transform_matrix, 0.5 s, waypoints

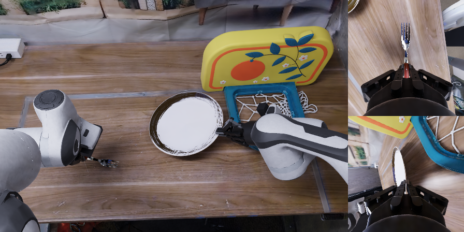R 542 -212 111, 38 67 -64, -31 -56 -77, 4. L 494 239 84, -1 1 -100, -95 32 1, 13. Camera 86 -37 1042, 49 -2 -87, -4 -100 0
right matrix: 0.873 -0.310 0.376 0.542 -0.487 -0.564 0.667 -0.212 0.005 -0.765 -0.644 0.111; gripper: 0.004
left matrix: -0.320 -0.947 -0.011 0.494 -0.947 0.320 0.008 0.239 -0.004 0.013 -1.000 0.084; gripper: 0.013

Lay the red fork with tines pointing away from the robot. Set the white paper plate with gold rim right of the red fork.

right matrix: 0.913 -0.267 0.310 0.542 -0.409 -0.593 0.693 -0.150 -0.001 -0.759 -0.651 0.108; gripper: 0.000
left matrix: 0.679 -0.734 -0.013 0.495 -0.734 -0.679 -0.001 0.239 -0.008 0.010 -1.000 0.083; gripper: 0.000
